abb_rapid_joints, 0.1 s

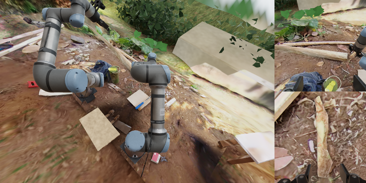R joints -45 -150 -72 -58 96 94, 583 99 37, -19 -4 -98, -75 -64 17, 54. L joints -44 -54 -111 -85 69 41, 380 391 610, 48 -1 -87, 1 -100 1, 87. Camera -111 -463 1264, 36 37 -86, 72 -70 0
T_ROB_R: MoveAbsJ [-45.5,-149.9,-71.7,-57.8,96.1,94.1], vmax, fine, tool0;
T_ROB_R: g_MoveTo 53.5;
T_ROB_L: MoveAbsJ [-44.2,-53.8,-110.8,-84.8,69.2,41.1], vmax, fine, tool0;
T_ROB_L: g_MoveTo 87.4;

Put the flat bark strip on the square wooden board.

T_ROB_R: MoveAbsJ [-45.2,-151.4,-72.7,-55.1,96.1,94.5], vmax, fine, tool0;
T_ROB_R: g_MoveTo 53.9;
